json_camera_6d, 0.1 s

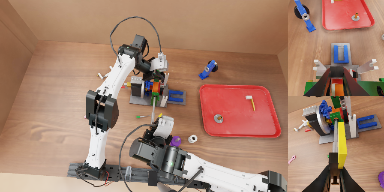R 43 123 677, -5 -47 88, 94 27 20, 14. L 87 -94 787, 77 33 54, -11 91 -40, 18. Camera 868, 2 -40 -92
{"right": {"position": [0.043, 0.123, 0.677], "rotation": [0.332, -0.839, -0.430, 0.942, 0.271, 0.198], "gripper": 0.014}, "left": {"position": [0.087, -0.094, 0.787], "rotation": [0.625, -0.247, -0.740, -0.114, 0.910, -0.400], "gripper": 0.018}}

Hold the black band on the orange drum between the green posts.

{"right": {"position": [0.043, 0.123, 0.677], "rotation": [0.331, -0.840, -0.430, 0.942, 0.270, 0.197], "gripper": 0.000}, "left": {"position": [0.080, -0.093, 0.787], "rotation": [0.634, -0.239, -0.736, -0.114, 0.912, -0.394], "gripper": 0.003}}
